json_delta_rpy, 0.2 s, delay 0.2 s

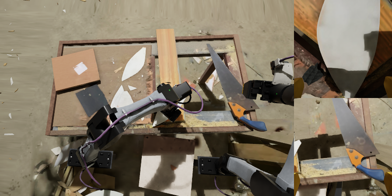R 276 -356 305, 46 0 -89, -2 -100 -1, 93. L 248 -35 65, 7 -4 -100, -64 -77 -1, 91. Camera 32 38 898, 30 2 -95, 6 -100 0

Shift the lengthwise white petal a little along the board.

{"left": {"position": {"x": -0.1, "y": 0.0, "z": -0.7}, "rotation": {"roll": -0.1, "pitch": 0.0, "yaw": 0.0}, "grip": 0.97}}
